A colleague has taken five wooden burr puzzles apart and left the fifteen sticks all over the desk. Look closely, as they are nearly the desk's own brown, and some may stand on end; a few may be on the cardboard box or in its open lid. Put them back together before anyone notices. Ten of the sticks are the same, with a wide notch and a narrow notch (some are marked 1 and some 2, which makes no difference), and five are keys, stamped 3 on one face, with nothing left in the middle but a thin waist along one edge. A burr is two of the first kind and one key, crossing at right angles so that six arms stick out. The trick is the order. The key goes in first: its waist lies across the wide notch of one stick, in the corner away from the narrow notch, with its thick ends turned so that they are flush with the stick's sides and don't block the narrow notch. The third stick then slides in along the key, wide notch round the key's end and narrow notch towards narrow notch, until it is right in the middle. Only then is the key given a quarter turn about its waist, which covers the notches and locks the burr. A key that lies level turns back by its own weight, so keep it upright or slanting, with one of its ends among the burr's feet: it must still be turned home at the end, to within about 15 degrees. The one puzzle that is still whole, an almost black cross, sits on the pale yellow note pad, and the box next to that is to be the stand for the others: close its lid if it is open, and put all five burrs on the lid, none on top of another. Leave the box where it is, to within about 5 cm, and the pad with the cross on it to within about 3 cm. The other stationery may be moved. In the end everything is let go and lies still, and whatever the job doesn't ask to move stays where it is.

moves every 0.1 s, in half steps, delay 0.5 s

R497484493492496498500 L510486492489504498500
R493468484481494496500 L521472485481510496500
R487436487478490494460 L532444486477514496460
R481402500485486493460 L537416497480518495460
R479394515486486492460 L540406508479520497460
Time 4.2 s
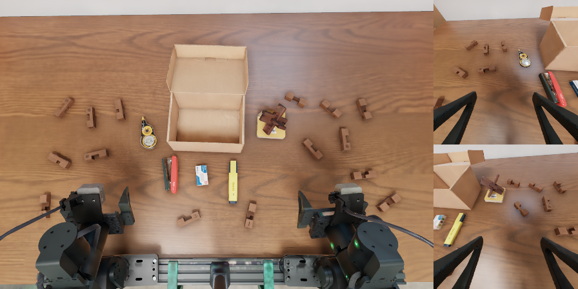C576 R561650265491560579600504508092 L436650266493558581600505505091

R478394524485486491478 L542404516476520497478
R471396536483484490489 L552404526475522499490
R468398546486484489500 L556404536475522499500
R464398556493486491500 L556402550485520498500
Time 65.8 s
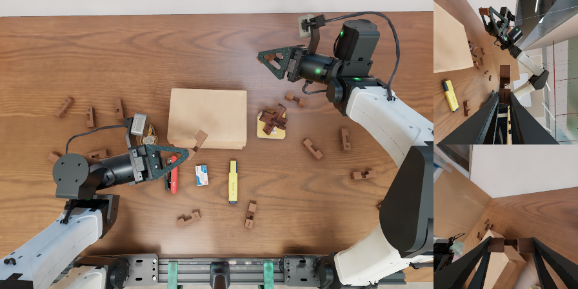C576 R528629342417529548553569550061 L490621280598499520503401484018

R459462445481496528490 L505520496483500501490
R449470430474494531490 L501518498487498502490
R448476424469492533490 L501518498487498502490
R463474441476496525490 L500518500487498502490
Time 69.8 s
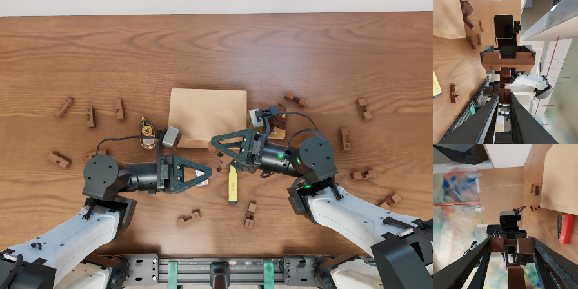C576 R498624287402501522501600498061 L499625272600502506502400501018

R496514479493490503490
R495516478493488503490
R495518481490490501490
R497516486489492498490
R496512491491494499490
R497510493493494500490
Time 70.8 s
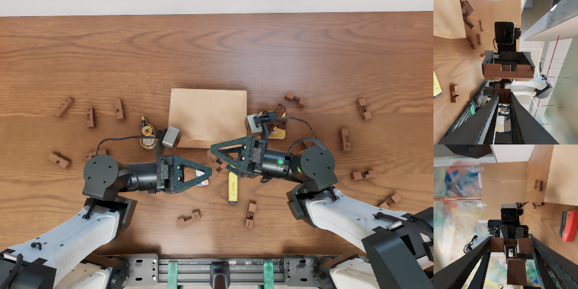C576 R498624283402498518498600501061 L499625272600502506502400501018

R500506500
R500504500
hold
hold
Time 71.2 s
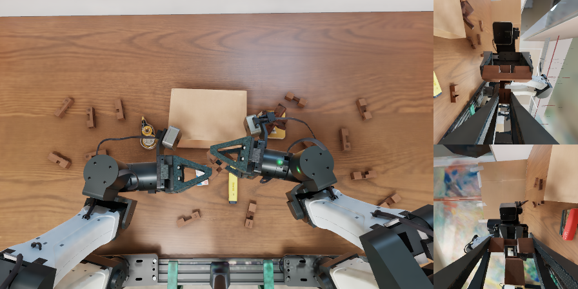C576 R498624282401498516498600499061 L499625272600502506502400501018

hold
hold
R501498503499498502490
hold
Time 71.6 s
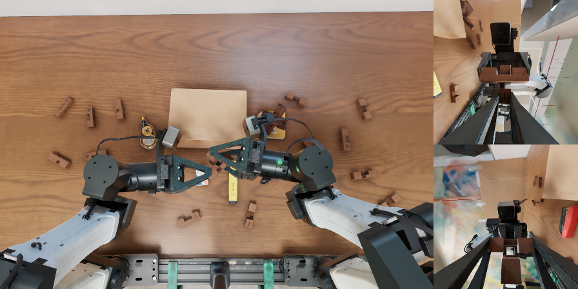C576 R498625282401498515498600497061 L499625272600502506502400501018

R501498503
R502494504
R501494505
R500494504
R498496503
R500496504
R500496504
R498494503
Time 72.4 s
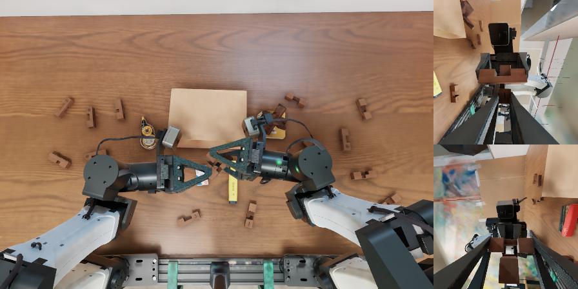C576 R497626281401498514498600496061 L499625272600502506502400501018

R499494502
R499496502
hold
hold
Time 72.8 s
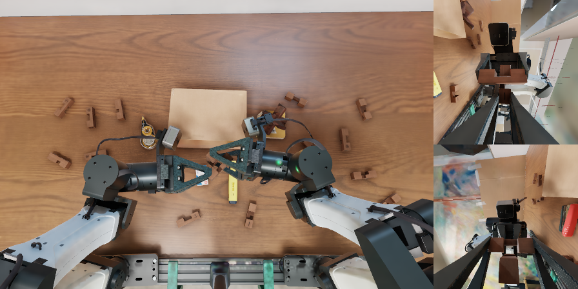C576 R497626281401498514498600496061 L499625272600502506502400501018

hold
hold
R500496500
R500496500
R500496500
R500496500
R500496500
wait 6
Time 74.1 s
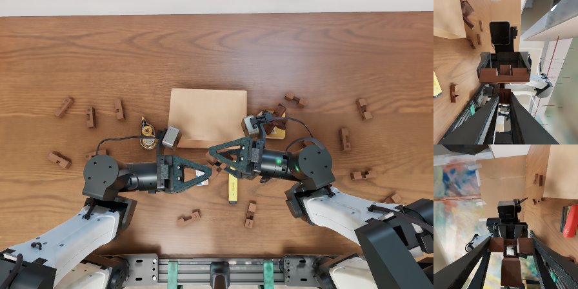C576 R497625282401498514497600497061 L499625272600502506502400501018

hold
L498500503500498500490
L493500508500496500490
L489500510500494500490
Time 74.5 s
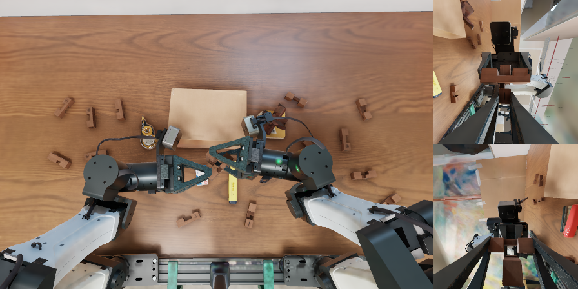C576 R497625282401498514497600497061 L499625272600502506502400501018

R502500501 L486498515500492500490
L484498516500492500490
L484498516501492498490
R505500503 L484496516503490499490
R507502504500502500490 L483498520500490500490
R511502509498504499490 L482498522500488500490
R516502512500506500490 L480496525500486500490
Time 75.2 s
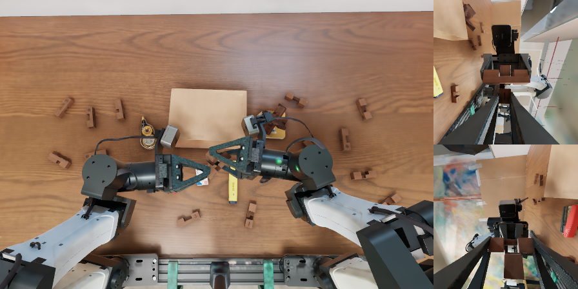C576 R497625282401498514497600497061 L498626273600502507502400502018

R514500511500506500490 L482496526501486498490
R512500507 L483496525501486498490
R510500503 L485496526500486500490
R509502501 L485498526498486499490
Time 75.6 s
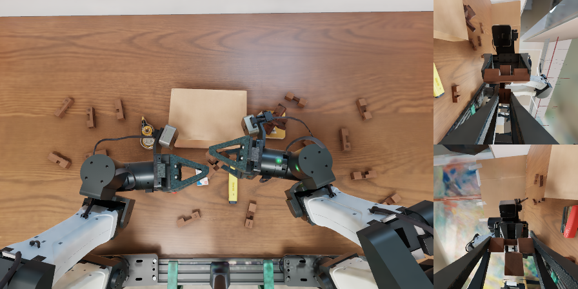C576 R497625282401498514497600497061 L497626273600502507502400501018

R509500501 L485496526500484500490
R509500501 L487496525500486500490
R508500498 L487496525500484500490
R507500497 L489496526501486498490
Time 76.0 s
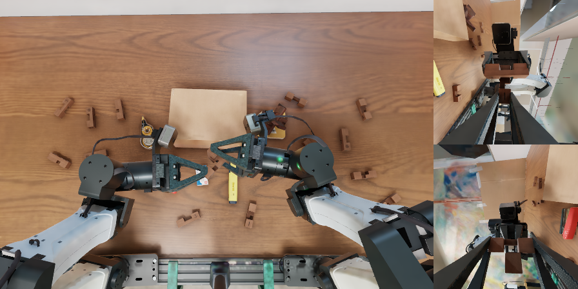C576 R498625283401498516497600496061 L497625273600501506501400500018

R507500497 L489498526501486498490
R505500496 L489498526500486500490
R502504492 L490500524498486499490
R501504491 L490498524500486500490
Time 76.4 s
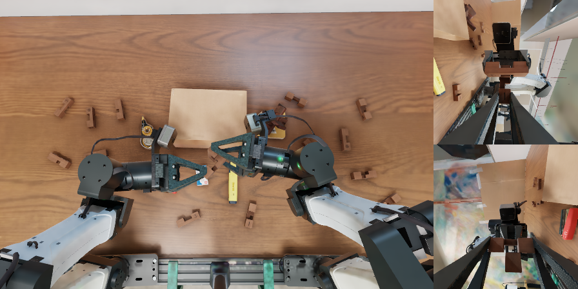C576 R498625284401498517497600496061 L496625273600502506502400501018

R501504491 L490500524498486499490
R501504491 L491500523500486500490
R501504491 L491500523498486499490
R501504491 L491500523500486500490
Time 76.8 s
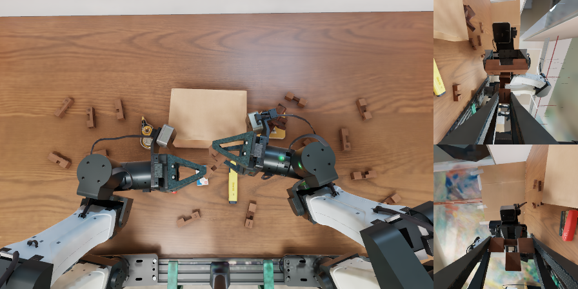C576 R499624285402498518497600497061 L496625273600501506501400500018

R502504489 L491500523500486500490
R502504489 L491500523500486500490
R502504489 L491500523500486500490
R501504491 L491500523500486500490
R497504486500494500490 L499500518500490500490
R492504481500492500490 L504500512500492500490
R492504481500492500490 L505500510500492500490
R492504481500492500490 L510500506500494500490
R492504481500492500490 L513500501500496500490
R492504479500492500490 L517500499500500500490
R492504479500492500490 L519500492
R494506482498492499490 L521502489498504499490
R495506485498494499490 L518502490
R495506490 L513502489
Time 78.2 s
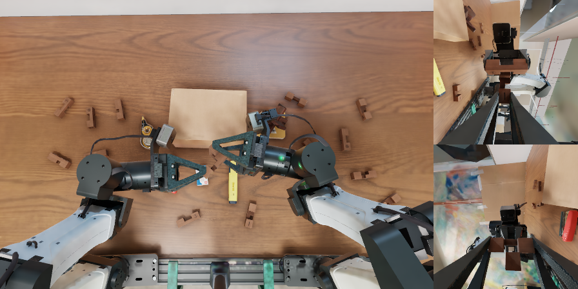C576 R499624285402498519497600497061 L496625273600501507501400500018

R497506493 L511502490
R498506496 L511502490
R498506499 L511502490
R500504500 L511502490
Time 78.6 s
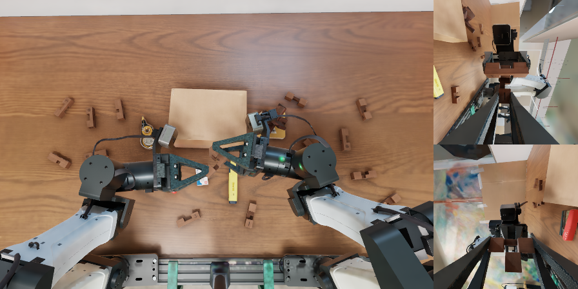C576 R499624284401497516497600498061 L497625273600501508501400500018

R501504503 L508500491
R501502505 L505500491
R501502505 L505500491
R501502505 L502500492
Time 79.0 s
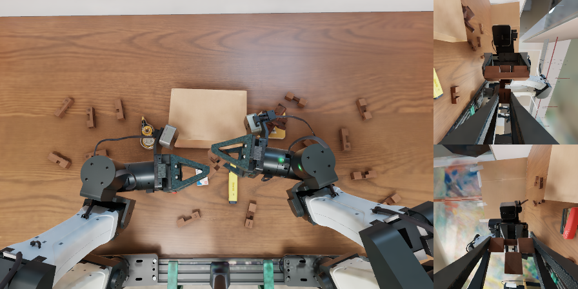C576 R498624282401497515497600498061 L498625273600501508501400500018

R501502505 L502500492
R501502505 L502500492
R501500505 L502500492
R501500505 L501500494
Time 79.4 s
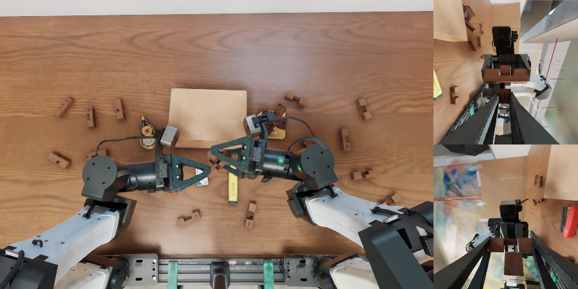C576 R498624282401497514497600497061 L498625274600501508501400501018

R501500503 L500500496
L500500496
L500500496
L500500496
hold
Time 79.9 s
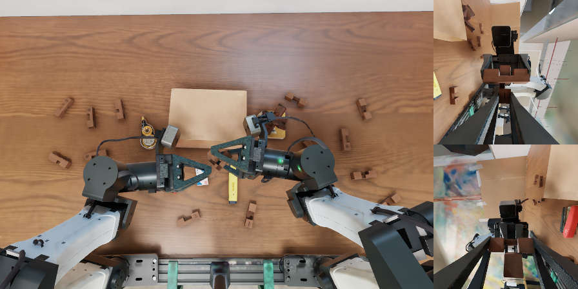C576 R498624282401498514497600497061 L499625273600501508501400501018

hold
hold
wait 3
R498500503503498499490
R497502505504494498490
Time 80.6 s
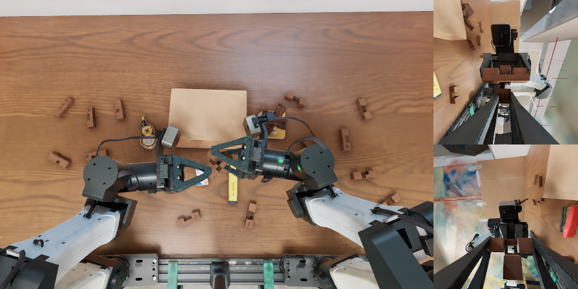C576 R498625282401498514497600497061 L499625273600501507501400501018

R495500504504494498490
R495496504507494500490
R495490504509496501490
R495490504509496501490
R495490504509496501490
R497490505509496501490
R497492505506496501490
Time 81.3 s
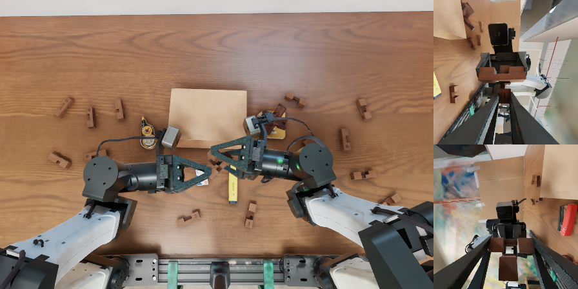C576 R498626282401499514499600494061 L499625273600501507501400501018

R497498501
hold
hold
hold
hold
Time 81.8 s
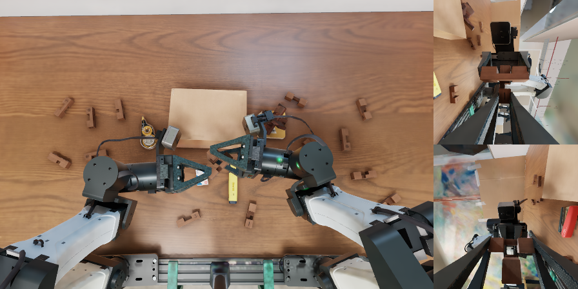C576 R498625283401499513498600498061 L499625273600501507501400501018

hold
L494500506502498501490
L491500511502496501490
R501500503 L487498513502494501490
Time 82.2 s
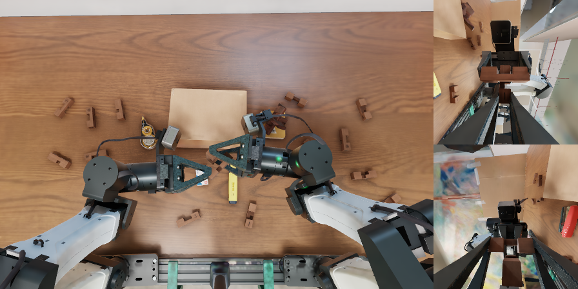C576 R497625282401499512498600498061 L499625273600501507501400501018

L484498516502492501490
L482496517503492499490
L482494517504492500490
R503500502500502500490 L482496517503492499490
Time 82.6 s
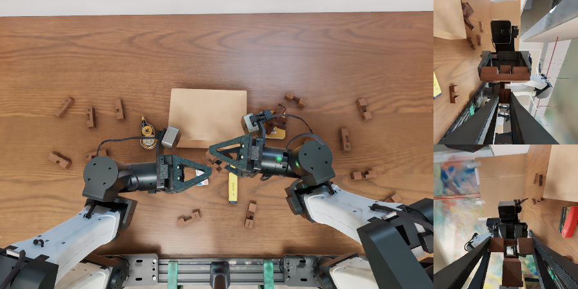C576 R497625282401498512498600498061 L499626273600501507501400502018

R505500503 L483498520503490499490
R508500507500504500490 L482496522503488499490
R511500509 L483500525500488500490
R509500508 L489500519500490500490
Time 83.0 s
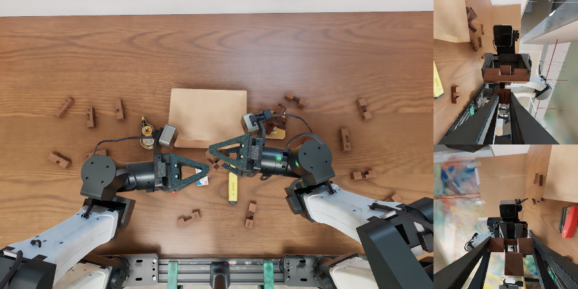C576 R497625283401498512498600498061 L497626274600501509501400502018

R507500504 L491500515500492500490
L491500515500492500490
L492500514500492500490
L493500515500492500490
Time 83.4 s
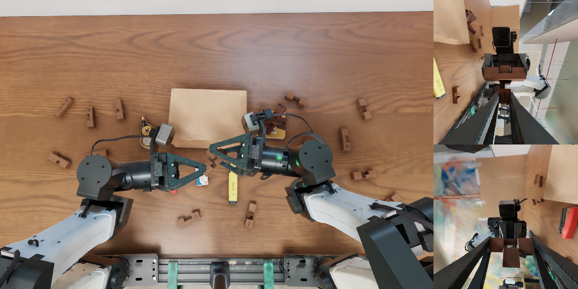C576 R498625283401498513498600499061 L495625275599501510501400501018

L493500515500492500490
L493500515500494500490
L494500513500494500490
L494500513500494500490
L494500513500494500490
L494500513500494500490
L496500511500494500490
L497500512500494500490
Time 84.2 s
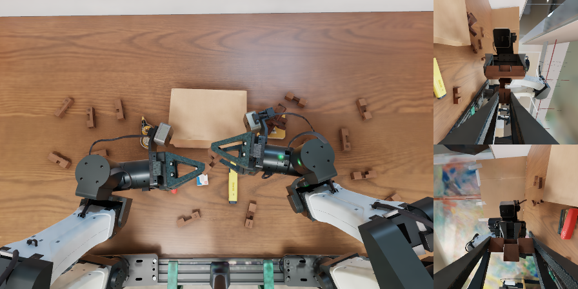C576 R498625284401498514498600499061 L495625275599501510501400501018

L497500512500494500490
L497500512500494500490
L497500512500494500490
L497500512500494500490
L497500512500494500490
L497500512500494500490
L497500512500494500490
R499502495 L500500507
R499502495 L504500505500498500490
R495502490 L505500503
R491502488498496499490 L505500503
R490502485 L505500503
R489502484 L504500505
R490502485 L504500505
R491502488 L505500503
R492502486 L505500503
R492502486 L505500503
R491502483 L503500502
R491500483500494500490
R491500483500494500490
R495500485500494500490
R497498489
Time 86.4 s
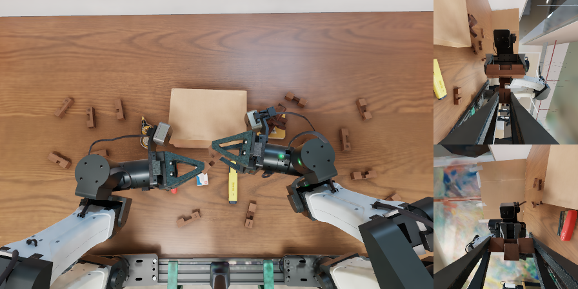C576 R499625285401498516498600498061 L495625276599501512501400501018

R499498490
L501498494
R502498508 L503498488500508500490
R502498508 L503498488500508500490
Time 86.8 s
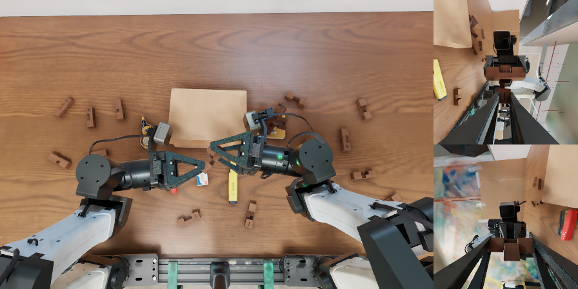C576 R498625284401499515498600498061 L495625276599501512501400501018

R502498508 L503498488500508500490
R502498508 L503498488500508500490
R501498505 L502498489500508500490
R500498507 L502498489500506500490
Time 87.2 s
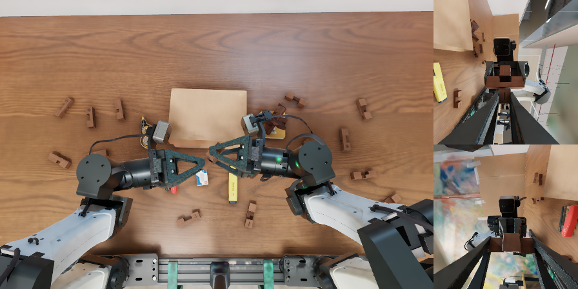C576 R497625282401499511498600498061 L495625277599501515501400501018

R502498508 L501498491
R502498508 L501498491
R501498505 L501498494
R500498504 L500498496
R500498504
R501500505
R500498504
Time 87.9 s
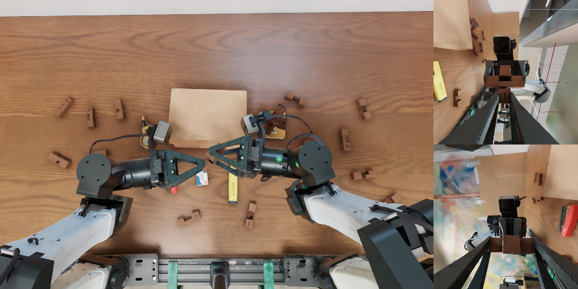C576 R497625282401499511498600498061 L495625277599501513501400501018

hold
hold
hold
hold
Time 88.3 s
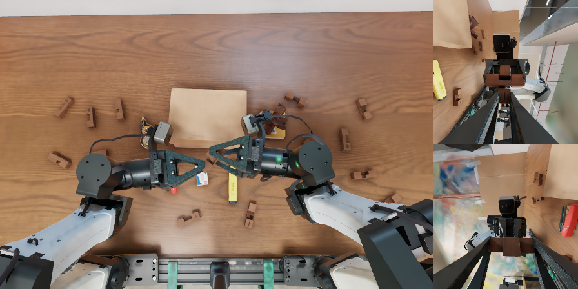C576 R497625282401499511498600498061 L495625276599501512501400501018

hold
hold
R503500507 L497502501
R507500509500504500490 L495502504500498500490
R508500510 L494502506
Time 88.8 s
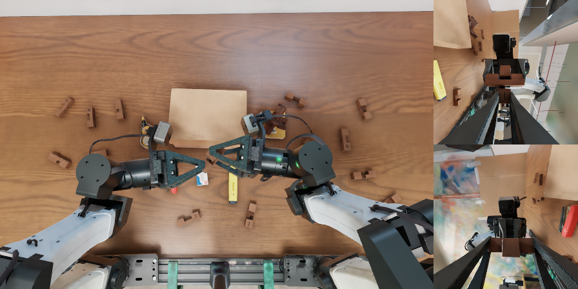C576 R497625282401498512498600498061 L495625276599501512501400501018

R510500511 L491502507
R508500510 L494502506
R504500505 L495502504
R502500504 L498502503
L498502503
R502500504 L498502503
L498502503
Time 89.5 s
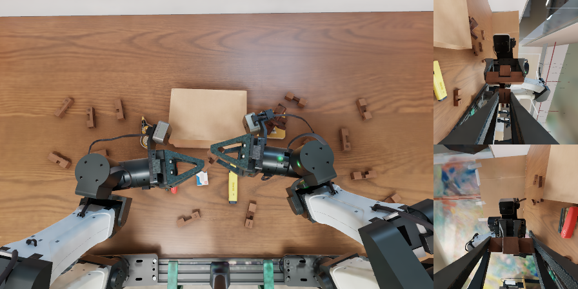C576 R498625283401498513498600498061 L495625277599501513501400501018

R502502504
R502502504
R502502504
hold
hold
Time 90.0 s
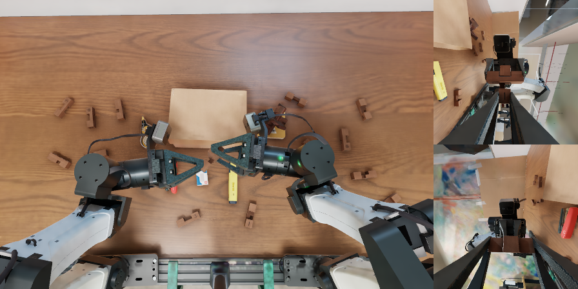C576 R498625283401498513498600498061 L495625277599501513501400500018

hold
hold
hold
R501500503500502500528
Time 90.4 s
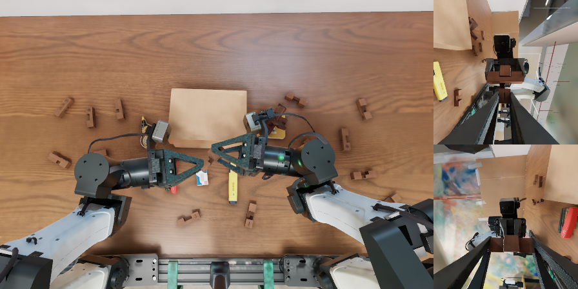C576 R498625283401498513498600498061 L495625277599501513501400500018

R501500503500502500528
R499500502500502500523
R494502494 L502498497
R495502492 L502498497
R495502492 L502498497
R497502493 L502498497
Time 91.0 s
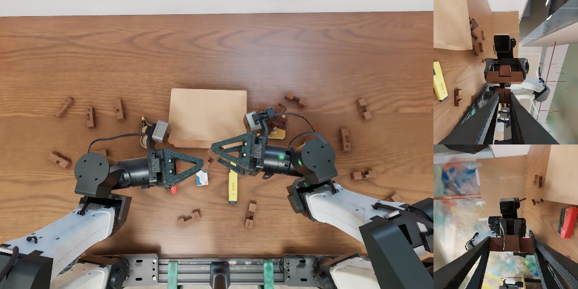C576 R499624284401498514498600499087 L494625277599501514501400501018

R507502504500504500500
R518502513500508500500
R531502526500512500500
R542502535500518500500
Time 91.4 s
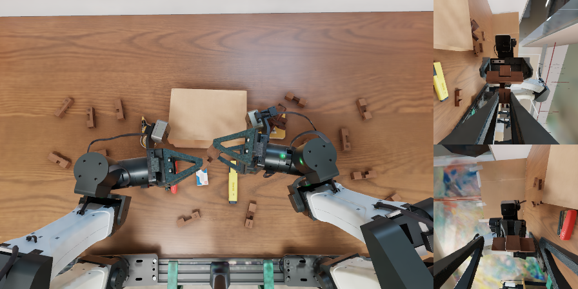C576 R499624285401498515498600499088 L494625277599501514501400501018

R551512547504520493500
R555522556506522487500
R540514543510516487500
R540498545524518487500
R550492553529522483500
R565488563533530476465 L518500525503484499490
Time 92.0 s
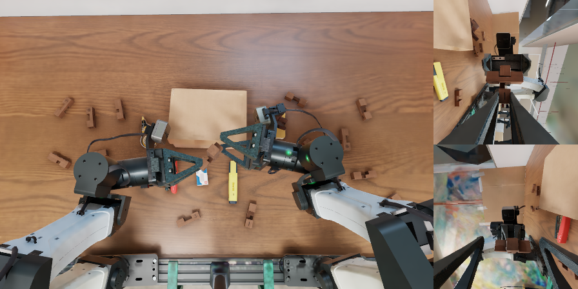C576 R505625290403499523499600497088 L494625277599501514501400501018

R571482561538532472465 L533498550507472497490
R575480557543530467482 L554502561509466496490
R577484554542530465500 L565506570507464497490
R577488546539528463500 L573508565507466497490
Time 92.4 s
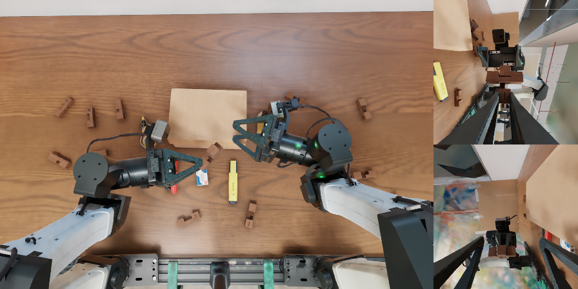C576 R512631298406507534506600495088 L494625277599501514501400500018

R576490541535526461500 L574508559509466496490
R557486530531518467500 L553508551508470498490
R557486525530516466500 L553512539508472498490
R562490521524516463500 L563510531508476498490
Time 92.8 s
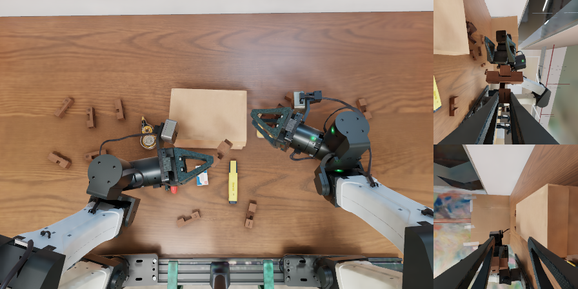C576 R524632307415517550521598503053 L503626280598500520500400500018

R556488520522514467500 L558512523507480500490
R555486517523512465500 L556516512507486500490
R560490513523512462500 L557518499506492501490
R559492510520512463500 L558522493503496502490
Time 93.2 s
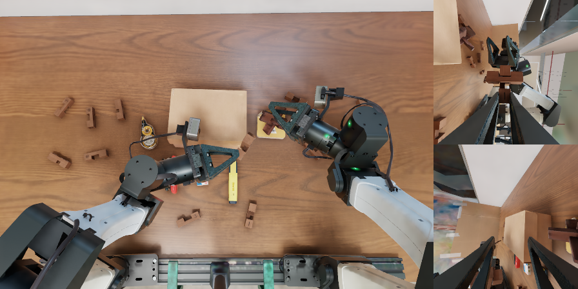C576 R534634311425525561537593508053 L514628284596499529500400498018

R568494508519512457500 L537514501504494500490
R575500503517512452500 L515506514505492499490
R585504498516510447500 L505500519507492500490
R587506494513508443500 L504498516505494499490
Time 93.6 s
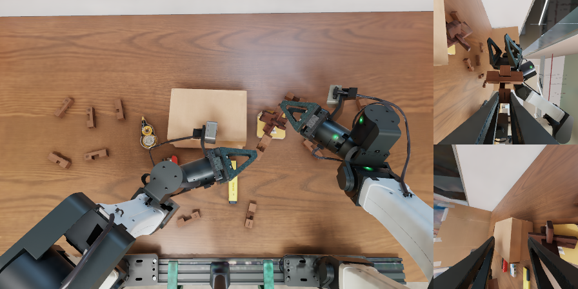C576 R543637313435534568552585507053 L525632282595500531500400498018

R586508489512506442500 L505498515507494500490
R585508483510502441500 L503500514504494500490
R559498491509500454500 L502500513504496500490
R558502486506496455500 L502500508
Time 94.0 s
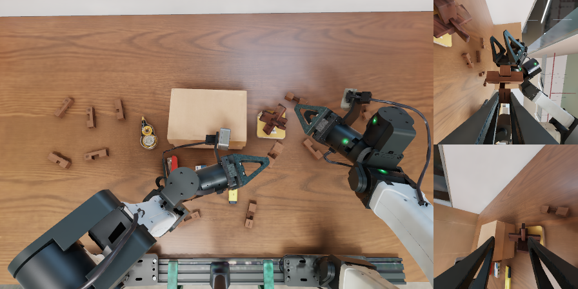C576 R554641312449546573569573502053 L529634280595500530501400499018

R563508477500496453500
R553502483502496462500
R554502481501494459500
R557508471495492457500
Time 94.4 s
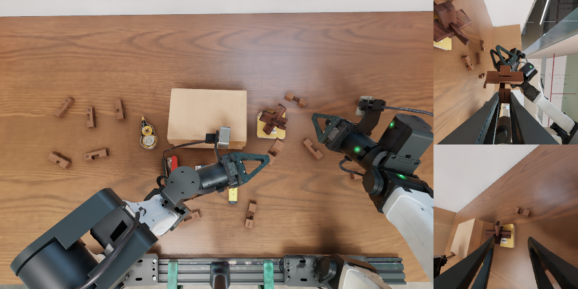C576 R566646308465558574585553498053 L529634281595500532501400497018

R548504478497494466500
R552506475498492461500
R555510467493490461500
R545508471495492466500
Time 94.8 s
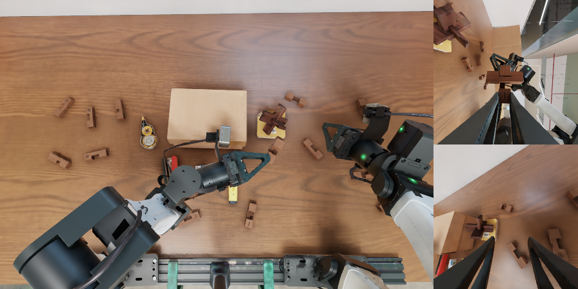C576 R574650304475566571593537497053 L530634282595500532501400496018

R542508476495490466500
R541508478495492469500
R542512476494494471500
R530518478494494480500
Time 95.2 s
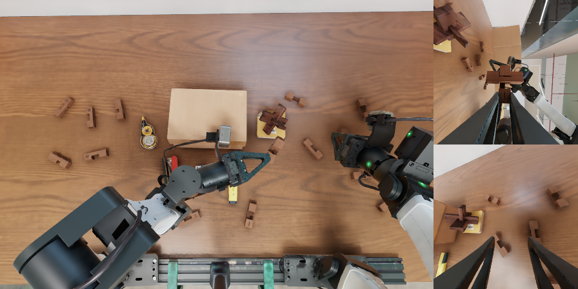C576 R582654298486575565598521497053 L530634282595500532501400496018

R515524479491494488500
R505530480491496495500
R501534479489496498500
R499534478490498501500
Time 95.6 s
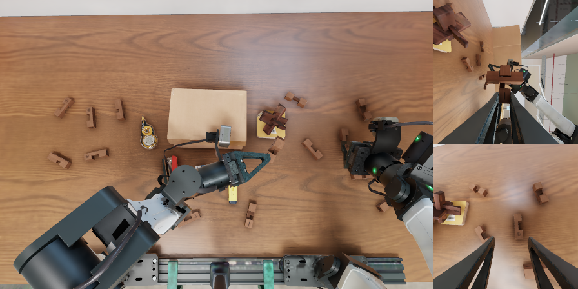C576 R589656295496578562600506499053 L530634282595500532501400496018

R497534477490498501500
R497534477490498501500
R496534479491498504500
R495530481493498503500
